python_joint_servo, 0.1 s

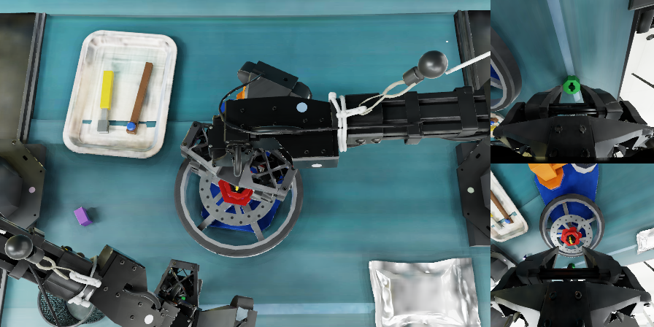R joints 0 25 -17 0 80 115, 0 20 148, 1 3 -100, -42 -91 -3, 54. L joints -29 22 16 0 53 -20, -194 115 22, 0 0 -100, -98 18 0, 37. Camera -163 5 775, 28 1 -96, 0 -100 -1
right.servo_j([0.008, 0.445, -0.301, 0.006, 1.389, 2.002])
right.gripper.move(0.054)
left.servo_j([-0.502, 0.384, 0.273, -0.004, 0.919, -0.341])
left.gripper.move(0.037)

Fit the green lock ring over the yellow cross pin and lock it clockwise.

right.servo_j([0.007, 0.171, 0.093, 0.014, 0.990, 1.907])
right.gripper.move(0.055)
left.servo_j([-0.491, 0.294, 0.251, -0.010, 0.989, -0.329])
left.gripper.move(0.000)
